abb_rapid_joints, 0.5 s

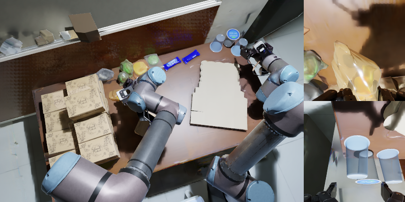R joints 41 -56 114 -196 -49 -30, 667 -600 123, 87 0 -50, -1 100 0, 79. L joints 46 -60 92 -103 -60 -122, 596 106 80, 15 55 -82, -96 27 0, 38. Camera 215 66 1146, 28 -9 -95, -30 -96 0
T_ROB_R: MoveAbsJ [41.3,-55.8,114.3,-196.4,-49.4,-29.8], vmax, fine, tool0;
T_ROB_R: g_MoveTo 79.3;
T_ROB_L: MoveAbsJ [46.2,-60.1,91.6,-103.3,-60.2,-122.4], vmax, fine, tool0;
T_ROB_L: g_MoveTo 38.3;

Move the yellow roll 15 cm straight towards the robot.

T_ROB_R: g_MoveTo 79.5;
T_ROB_L: MoveAbsJ [45.7,-59.4,93.8,-105.8,-60.4,-122.9], vmax, fine, tool0;
T_ROB_L: g_MoveTo 38.2;
